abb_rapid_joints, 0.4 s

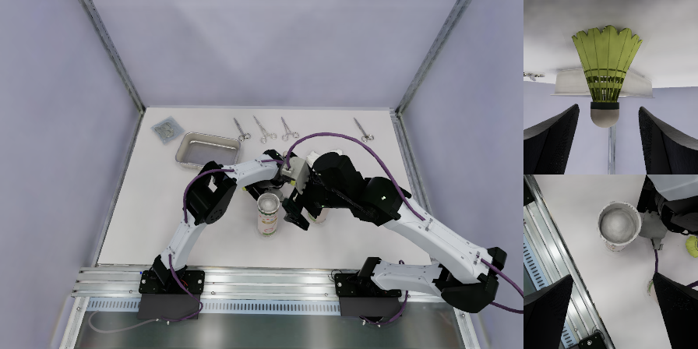R joints 54 63 74 -52 -9 -7, 153 -58 278, 31 70 -65, 91 -41 -1, 84. L joints -48 131 101 -66 -36 80, 371 91 65, 37 46 -81, -78 63 0, 60. Camera -171 16 963, 52 1 -86, 1 -100 -1
T_ROB_R: MoveAbsJ [54.1,63.0,74.0,-51.6,-8.7,-7.0], vmax, fine, tool0;
T_ROB_R: g_MoveTo 83.7;
T_ROB_L: MoveAbsJ [-48.0,131.4,101.5,-66.4,-35.8,79.6], vmax, fine, tool0;
T_ROB_L: g_MoveTo 59.5;

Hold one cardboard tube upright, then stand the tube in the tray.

T_ROB_L: MoveAbsJ [-47.9,131.4,101.8,-67.2,-35.5,79.6], vmax, fine, tool0;
T_ROB_L: g_MoveTo 61.6;
